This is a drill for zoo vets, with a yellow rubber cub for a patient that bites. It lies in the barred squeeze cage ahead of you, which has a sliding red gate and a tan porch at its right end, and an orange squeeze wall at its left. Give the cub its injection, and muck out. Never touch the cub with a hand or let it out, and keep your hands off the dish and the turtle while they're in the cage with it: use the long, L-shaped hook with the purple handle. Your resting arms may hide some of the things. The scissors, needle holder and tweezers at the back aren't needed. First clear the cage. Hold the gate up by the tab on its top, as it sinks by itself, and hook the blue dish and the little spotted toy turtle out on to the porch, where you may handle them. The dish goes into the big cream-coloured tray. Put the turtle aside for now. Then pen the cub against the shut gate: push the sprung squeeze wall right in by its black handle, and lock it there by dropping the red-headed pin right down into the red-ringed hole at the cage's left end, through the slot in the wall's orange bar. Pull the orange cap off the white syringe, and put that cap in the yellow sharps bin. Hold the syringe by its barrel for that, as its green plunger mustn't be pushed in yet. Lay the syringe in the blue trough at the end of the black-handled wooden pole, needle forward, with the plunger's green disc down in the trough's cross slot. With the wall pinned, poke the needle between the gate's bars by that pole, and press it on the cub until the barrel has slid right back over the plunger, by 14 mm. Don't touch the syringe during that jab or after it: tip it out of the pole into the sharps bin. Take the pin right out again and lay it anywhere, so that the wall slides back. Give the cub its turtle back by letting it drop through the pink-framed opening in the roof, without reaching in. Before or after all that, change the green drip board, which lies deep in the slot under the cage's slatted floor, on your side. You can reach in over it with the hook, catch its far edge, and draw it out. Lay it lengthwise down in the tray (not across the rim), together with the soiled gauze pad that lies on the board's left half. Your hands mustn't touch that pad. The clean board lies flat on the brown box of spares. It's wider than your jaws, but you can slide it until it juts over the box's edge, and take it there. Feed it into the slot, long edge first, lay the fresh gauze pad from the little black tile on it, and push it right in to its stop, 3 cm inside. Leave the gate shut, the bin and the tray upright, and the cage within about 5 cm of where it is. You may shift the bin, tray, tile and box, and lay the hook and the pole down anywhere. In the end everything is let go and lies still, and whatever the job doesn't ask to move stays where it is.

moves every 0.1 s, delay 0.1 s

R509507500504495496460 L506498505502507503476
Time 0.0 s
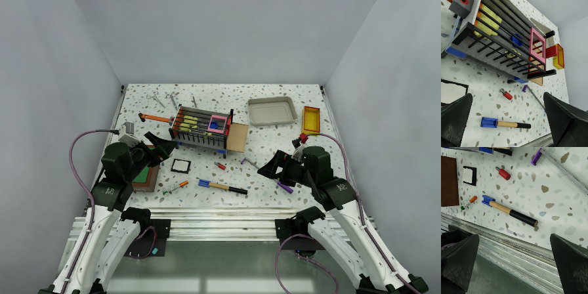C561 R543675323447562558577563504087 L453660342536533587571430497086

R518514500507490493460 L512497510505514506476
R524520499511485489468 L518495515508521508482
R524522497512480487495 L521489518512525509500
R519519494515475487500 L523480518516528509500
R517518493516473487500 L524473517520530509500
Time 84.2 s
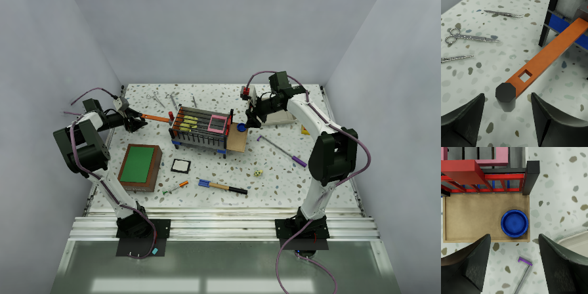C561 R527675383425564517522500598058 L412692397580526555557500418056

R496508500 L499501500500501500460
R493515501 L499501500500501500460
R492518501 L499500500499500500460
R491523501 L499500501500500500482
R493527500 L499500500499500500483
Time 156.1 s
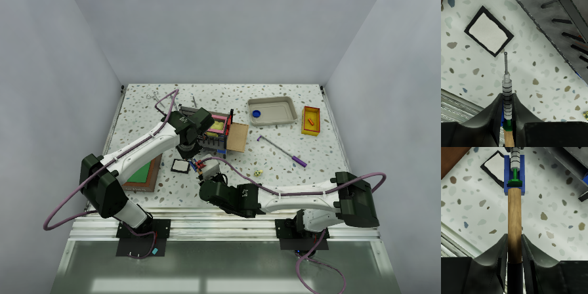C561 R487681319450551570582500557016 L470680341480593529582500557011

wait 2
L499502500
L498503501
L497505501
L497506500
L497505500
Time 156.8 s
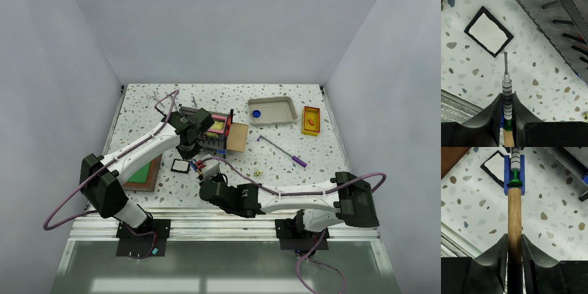C561 R487681318451552570582500558016 L470681341480593529582500558011

L498504501
L497503501
L497503501
L497503501
L497503501
L497503501
L498502501
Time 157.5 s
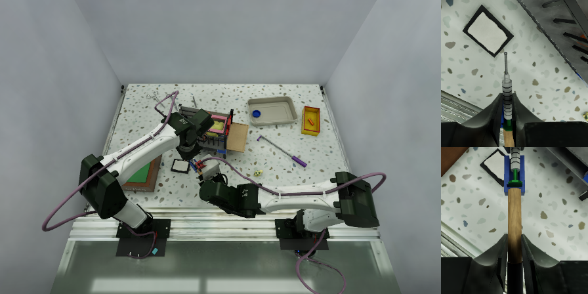C561 R487681318451552570582500558016 L470681341480593530582499558011

L498501501
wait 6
L499500500499500501518
L499500500499500501518
L499500500500500501516
hold
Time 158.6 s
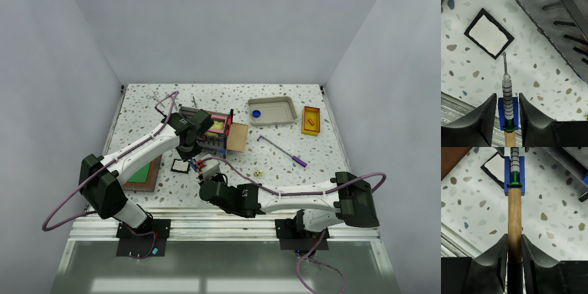C561 R486680319450550571582501557016 L469681342479593530582500557026

R503504499 L502500498
R503505498498499497490 L502500498
R503505498498499497490 L502500499
R503505497498499497490
R503505497498499497490
R503505497499499497490 L501491499
R503504498 L501481499
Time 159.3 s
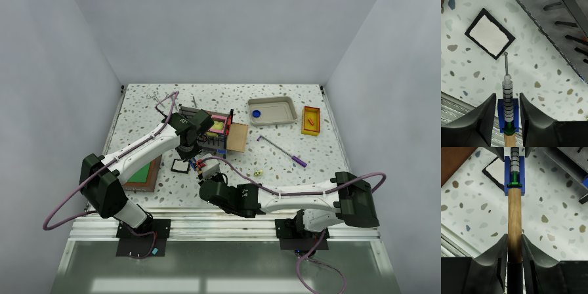C561 R486680319450550571582501557016 L469682342479593530582501557027

R502503498 L499470502501504499540
R502502500 L497461506503509498540
L493466510504516498540
R498498500 L490472512506522497520
R497498500 L487475513507526496515
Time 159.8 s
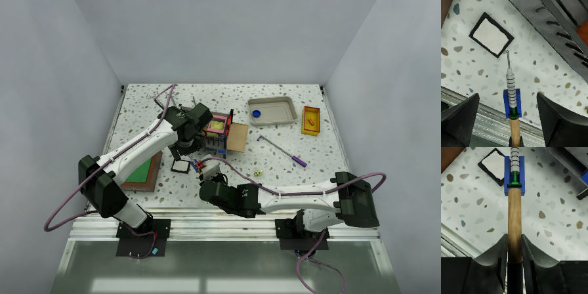C561 R487682319452552570582499557016 L468675343480593531586502551074

R497498500 L490476516510529495506
R497498501 L492480516510531496500
R497498501 L494484517510532496500
R497498500 L495485519510532496500
R497498500 L495484520511533495500
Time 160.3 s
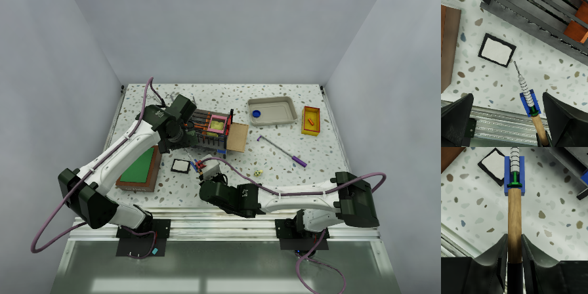C561 R487682319452552570582499557016 L462669346493591540597497524084

R497498500 L497483519512533495500
R498498501 L498482519513533494500
L500482519513534494500
L500481519513534494500
L501481519514534494500
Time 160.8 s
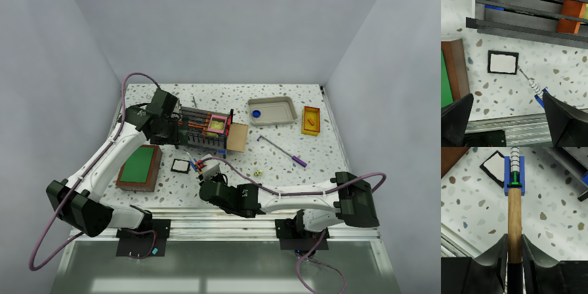C561 R487681319451551570582500557016 L456667351509589545599493492084

L501482518514534494500
L501481517515534494500
L501481517515534494500
L502480516516534494500
L503480516517535493500
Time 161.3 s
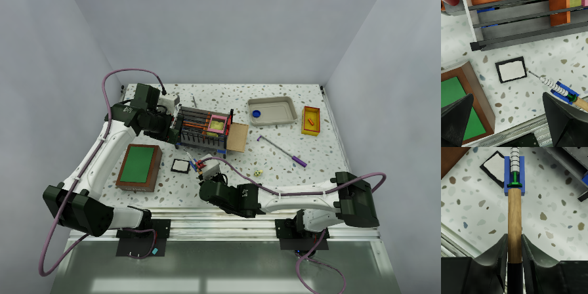C561 R487681319451551570582500557016 L452665355529585543590491458084

L504479516517535493500
L505479516517533493500
L507480515515527494500
L507480514514527494500
L507479512514528494500
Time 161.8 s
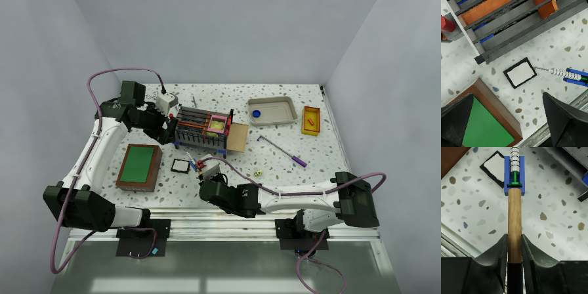C561 R487681319451551570582500557016 L449664357543581540575492434084

L505479512515531493500
L504480511516532493500
L507482508514525493500
L509483506511518494500
L511483504509512494500
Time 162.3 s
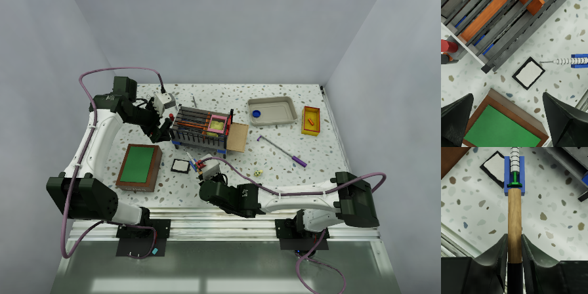C561 R487681319451551570582500557016 L448662360556576532554496416084

L510483505508508494500
L509484506508506494500
L508484507507505494500
L507485507507504495500
L505488506505502496500
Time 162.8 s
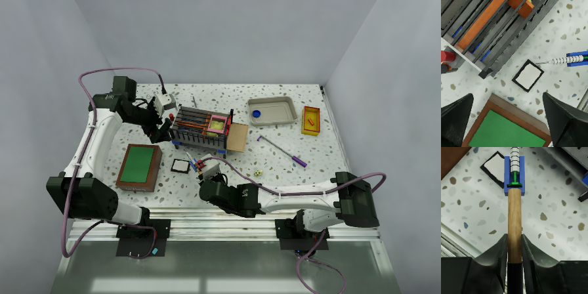C561 R487681319451551570582500557016 L449661360560574531549498413084

L503494504503501498500
L501498502
L500499502
L499499502
hold
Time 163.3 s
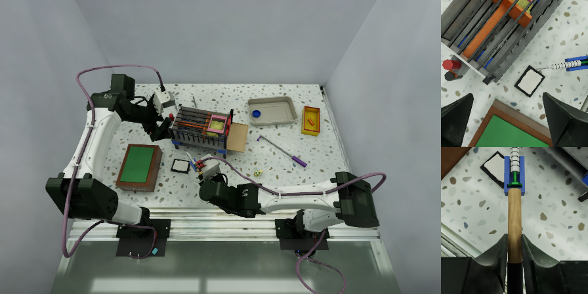C561 R487681319451551570582500557016 L451658361563571533547499412084

hold
hold
R512492503499496499490
R523484507499493499490
R528480507499491499490
R537476507499490499490
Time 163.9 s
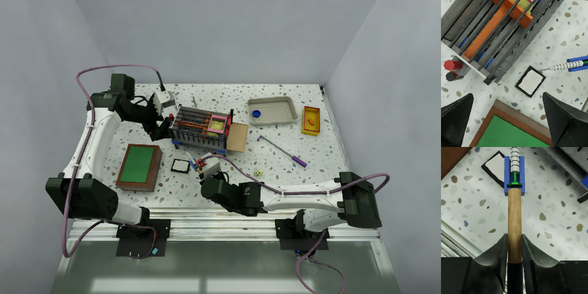C561 R488678320448551569580501560016 L451658361563571533547500412084

R542484503499487496490
R539499498498487492490
R542504496498486491490
R543505494498485491490
R539508493498486492490
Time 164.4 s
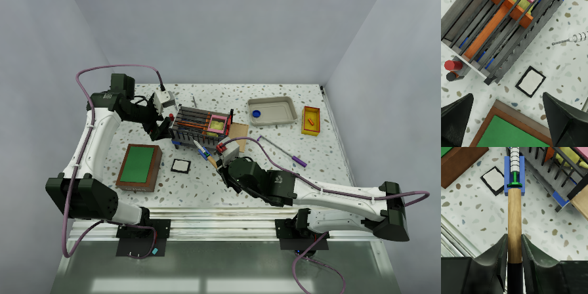C561 R500664324440548564574504567016 L451658361563570533547500412084

R542505491498486493490
R541505488498485493490
R537510487498486493490
R537513487498487493490 L514501502500503499500
R534516485497486493490 L530501505500506497500
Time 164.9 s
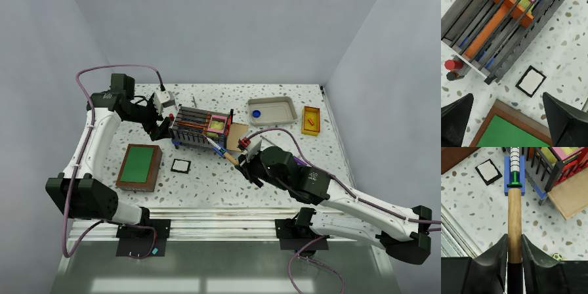C561 R515657325434547559568502574016 L450658362562571533547500412084

R535518485497486493490 L543501508501509496500
R526519486496489493490 L538502507500508496500
R525521484496488494490 L538503509500508496500
R526523484495488493490 L540502510500507495500
R531523485495488494490 L548501511501509494500
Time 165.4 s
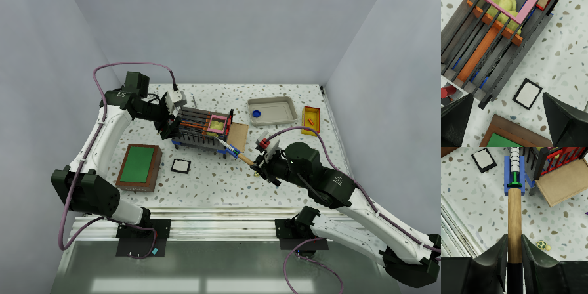C561 R529656323431548554561499579016 L462658364567569528540499408084

R536523488495489494490 L554501510501511494500
R533524485495487495490 L554501511501511493500
R530526485494486495490 L553499512501511493500
R525524490493485497490 L554499510501511492500
R521520496494484499490 L556499508501511492500
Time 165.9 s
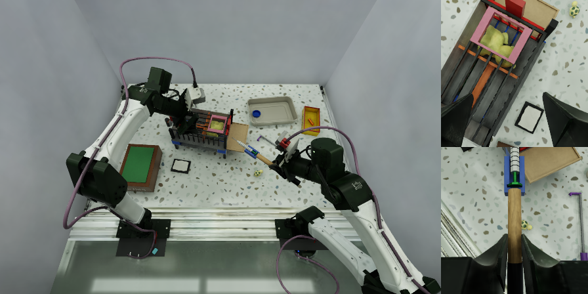C561 R546660325436553555563495578016 L480659369572566521528500404084

R517515501495483501490 L555499506501511492500
R511507509496483503490 L555501505501512492500
R505500514499484504490 L555503506501512492500
R502495517501485505490 L555505505501512492500
R502495523502488506490 L541504502500509493500
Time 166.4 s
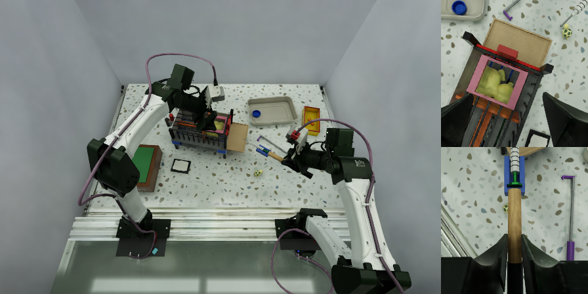C561 R556665332435560548558498581016 L496660372577562514518500402084

R504495528502490506490 L527501498500507495500
R502497525501491506490 L514498496500504496500
R503499527501492506490 L510496497500503496500
R503499530501492506490 L509497496500503496500
R502499528501493507490 L509498495499504496500
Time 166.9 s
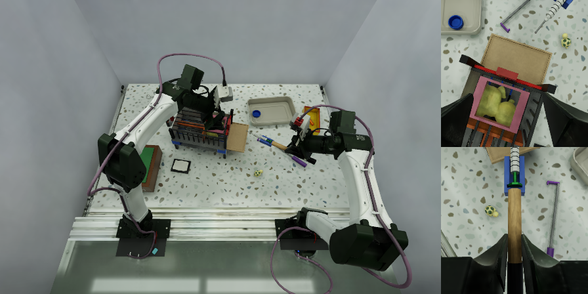C561 R561665345433560544553497585016 L502662373579560512514501401084

R502502531501492507490 L508499495499503497500
R501505532501492506490 L506501495499503498500
R498502526502492506490 L504502497
R492506524501488506490 L502503498
R485508520500485506490 L500504500
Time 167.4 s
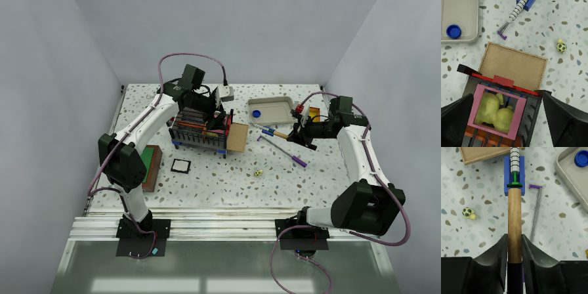C561 R565669359432561540548497588016 L505660372582557509511500401084

R484505514500486506490 L499504500
R481508507498486506490 L499504500
R478508500497485506490 L499504500
R479503496497488507490 L499503500
R480506497496489507490 L499503500
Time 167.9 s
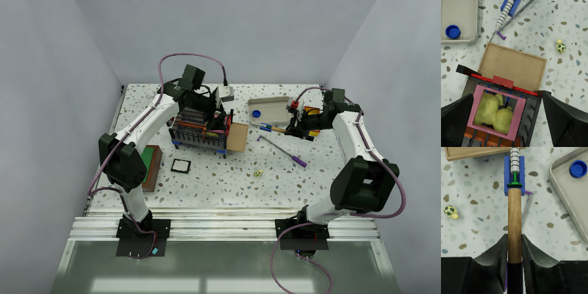C561 R564672368429563532536493593016 L505660372582557509511500401084

R481508494495490507490 L499503500
R481507494495490507490 L499502500
R482505493495491508490 L499502500
R483505491495492508490 L499502500
R483503491495493508490 L499502500
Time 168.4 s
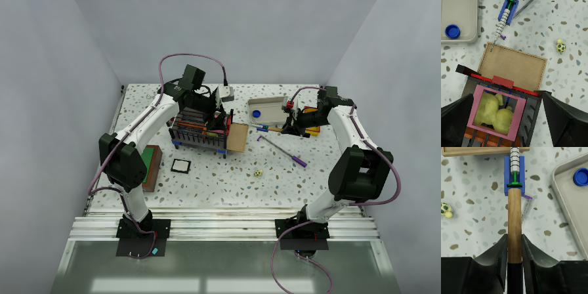C561 R563675370428564526529493595016 L505661372582557509511500401084

R482504492495493507490 L499502500
R482505493495493507490 L499502500
R483504492494493507490
R485503490494495508490 L499502500
R486501488494496508490
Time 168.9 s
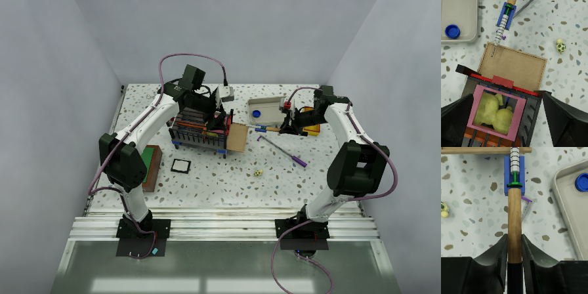C561 R562677372427564523524493597016 L505661372582557509511500401084

R486499486494497508490
R486499486494497508490
R486499486494497508490
R486499486494497508490
R487499487494497508490
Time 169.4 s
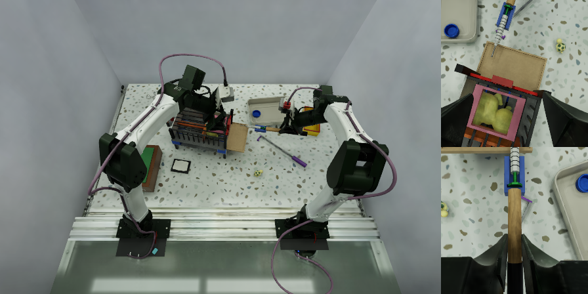C561 R561677372426564522524494597016 L505661372582557508511499401084

R489499490495498507490
R493500493497499505490
R496501497498500503490
R498501498
R500502498
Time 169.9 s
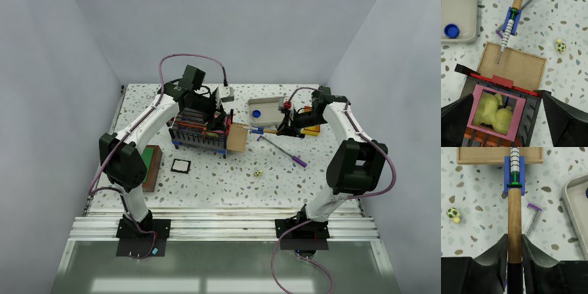C561 R558676369422560518522499598016 L505661372582557508511499401084

R501503499
R501503499
R501503499
R501503499
R501502500
hold
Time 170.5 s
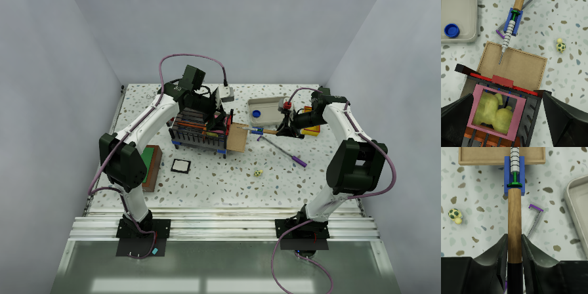C561 R558677369422560517522500598016 L505661372582557509511500401084

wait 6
R498503502
R494506502
R492508503
R491509502
R493507503
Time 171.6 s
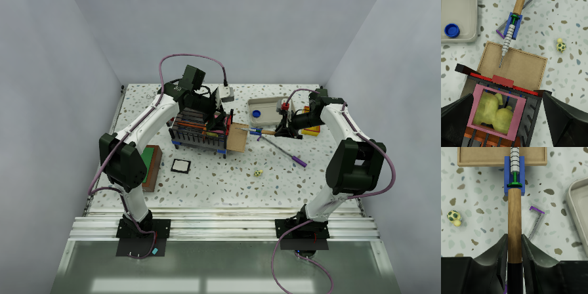C561 R556679369421559517521500598016 L505661372582557509511500401084

R495507504
R495506504
R495506504
R496505503
R499504503
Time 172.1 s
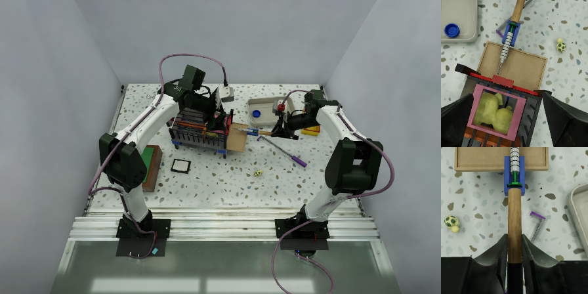C561 R553681370421559517521500598016 L505661372582557509511500401084

R501503502
R502502502
R502502501
R502502500
R502502500
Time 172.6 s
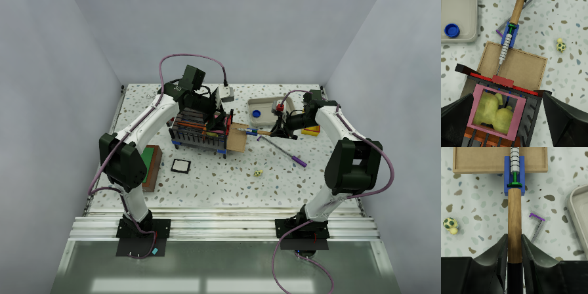C561 R553681370421559518521500598016 L505661372582557509511500401084

R502502500
hold
hold
hold
hold
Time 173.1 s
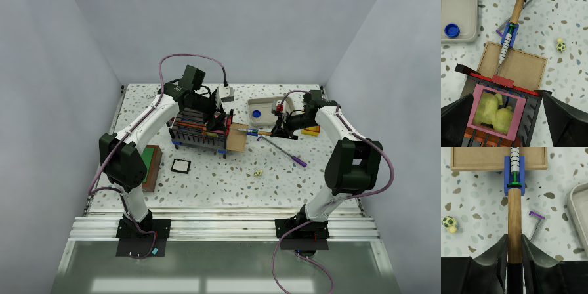C561 R553682370422560518522500598016 L505661372582557509511500401084

hold
R496500500
R492501500501500499490
R489500501
R487497502
R488494504
R489493505503501500490
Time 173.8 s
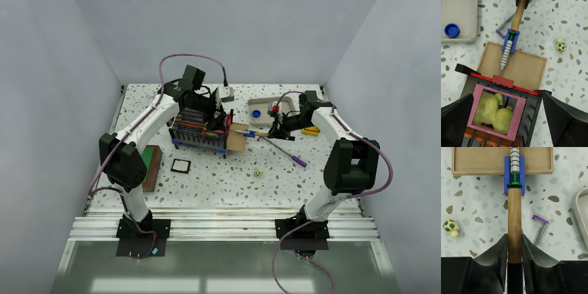C561 R550683370422561516521501598016 L505661372582557509511500401084

R490494504503501500490
R491494504503501501490
R493492504503500501490
R493493504
R492493504
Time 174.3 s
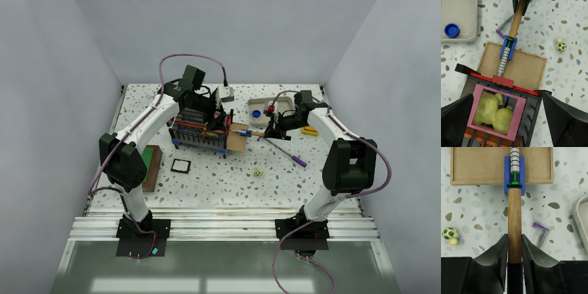C561 R547684371422561517522501598016 L505661372582557509511500401084

R491494504502500501490
R494495504
R497495503
R499495503
R499495503
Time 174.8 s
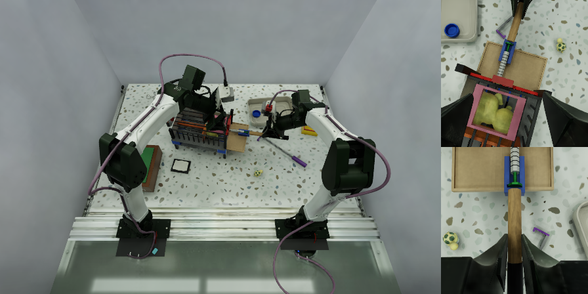C561 R544684371422560516521501598016 L505661372582557509511500401084

R499495503
R499495503
R499496503
R500496502
R500496502
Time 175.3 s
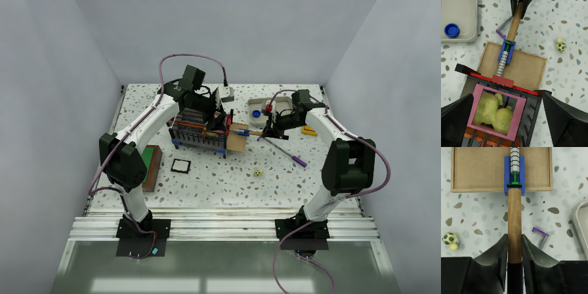C561 R544684371422560517522501598016 L505661372582557509511500401084

R500496501
R500496501
R500496501
R500496501
R500496501
R500496501
R500496501
R500497501
R500497501
R500497501
R500497501
R500498501
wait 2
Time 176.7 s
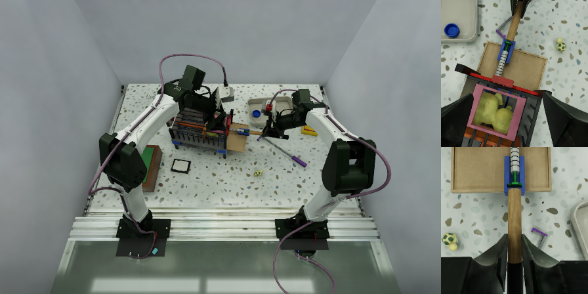C561 R544683372422560517522500598016 L505661372582557509511500401084

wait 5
R497500501
R494500501
R493500502
R491501503
R491501504
R493502504
R495502504
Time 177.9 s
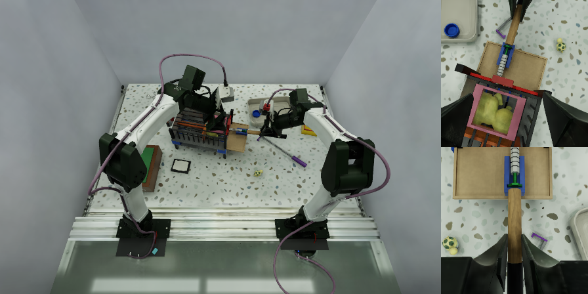C561 R542682372421560517520499598016 L505661372582557509511500401084

R497502503
R498502503
R498502503
R499502503
R499502503
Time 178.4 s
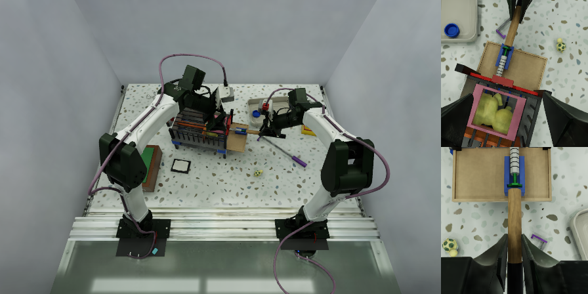C561 R541682372422560517521499598016 L505661372582557509511500401084

R499502502
R499502501
R499502501
R499502501
R499502501
R499502501
R499502501
R499502500
hold
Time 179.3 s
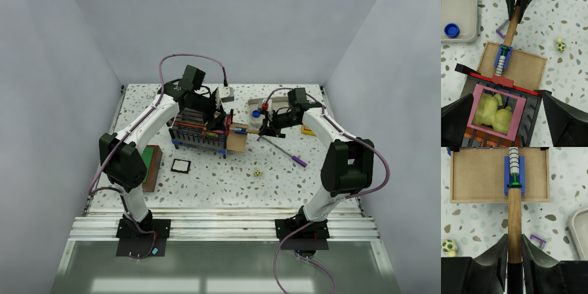C561 R541682373422560518522499598016 L505661372582557509511500401084

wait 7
R497501500
R494502500
R494501500
R493501500
R494502499
R495503499
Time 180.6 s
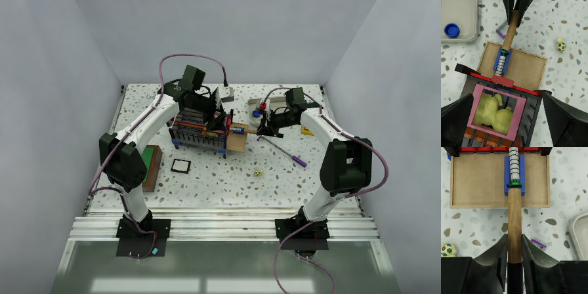C561 R539682373422559518521499598016 L505661372582557509511500401084

R497503500
R499503500
R500503499
R500503499
R500503499
R500503500
R500503499
R500502499
R500502499
R500502499
R500502499
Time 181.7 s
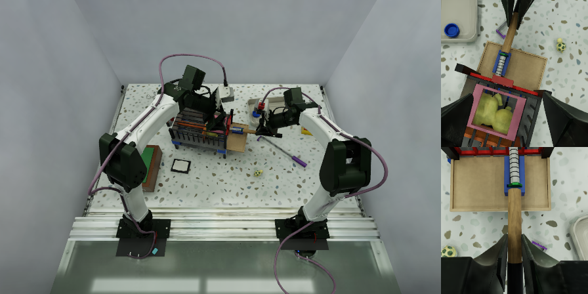C561 R538683373422560518522499598016 L505661372582557509511500401084

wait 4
R499499500
R497499501
R497499501
R497499501
R497499501
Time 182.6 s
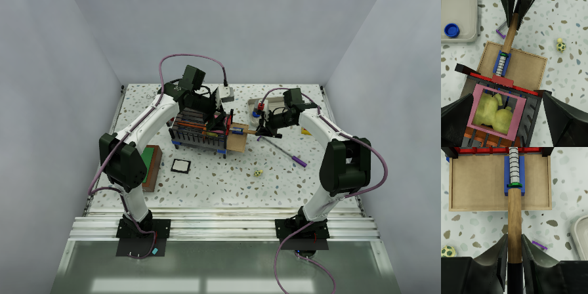C561 R538683373422560518522499598016 L505661372582557509511500401084

R497499501
R497499501
R497499501
R497499501
R497499501
R502498500 L486499505500499500460
R508498500 L471497509500499499460
R513497499 L460496512501499499460
R512497499 L466495510501499498482
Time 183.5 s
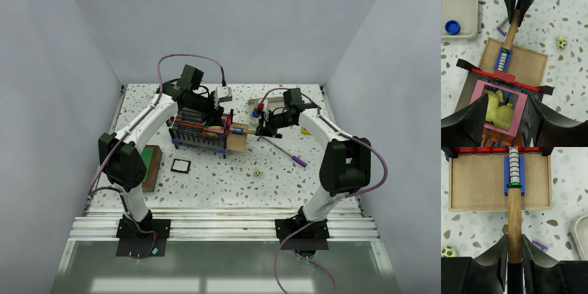C561 R538683373422561518522499598016 L499662375581558510513499401042

R514497497 L467494506501501497486
R518497495 L468493502501503496495
R521496493 L464492501501503495500
R522496491497500501490 L457493503502501495500
R521495490 L455494504502501494500
